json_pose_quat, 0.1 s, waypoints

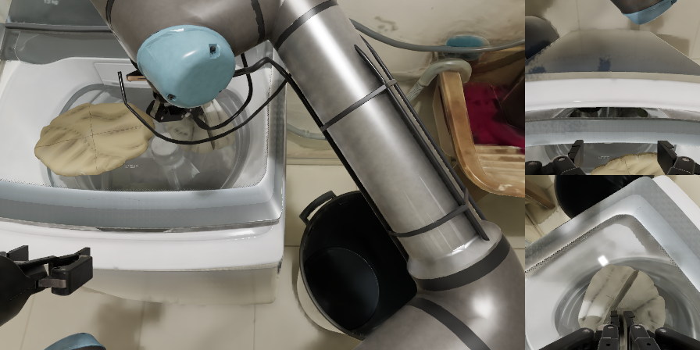R 512 200 1048, 9 -9 -99, -81 58 -12, 9. L 260 358 1076, 48 0 -88, 1 100 1, 78. Camera 158 79 1575, 41 0 -91, 2 -100 0
{"right": {"position": [0.512, 0.200, 1.048], "rotation": [0.017, -0.455, 0.888, -0.061], "gripper": 0.009}, "left": {"position": [0.260, 0.358, 1.076], "rotation": [0.248, 0.007, 0.969, 0.003], "gripper": 0.078}}

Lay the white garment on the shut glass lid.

{"right": {"position": [0.512, 0.210, 1.030], "rotation": [0.015, -0.456, 0.888, -0.063], "gripper": 0.027}, "left": {"rotation": [0.244, 0.009, 0.970, 0.007], "gripper": 0.079}}
